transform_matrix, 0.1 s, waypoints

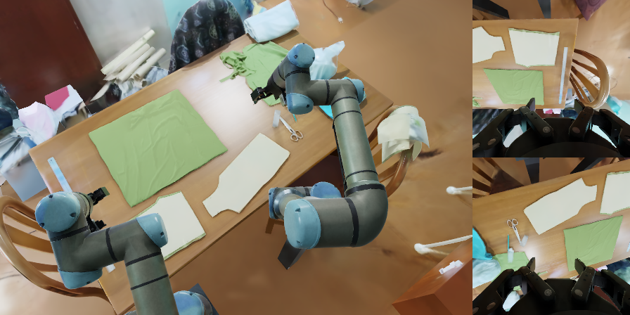R 408 -347 338, 37 7 -92, 24 96 17, 87. L 373 366 419, 49 -1 -87, 1 100 -1, 88. Camera -165 229 1276, 40 -31 -86, -61 -79 0
right matrix: -0.895 0.241 0.374 0.408 0.286 0.956 0.068 -0.347 -0.341 0.168 -0.925 0.338; gripper: 0.087
left matrix: -0.873 0.010 0.487 0.373 0.005 1.000 -0.012 0.366 -0.488 -0.008 -0.873 0.419; gripper: 0.088

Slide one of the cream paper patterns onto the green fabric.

right matrix: -0.844 0.452 0.289 0.429 0.493 0.866 0.087 -0.326 -0.211 0.215 -0.953 0.278
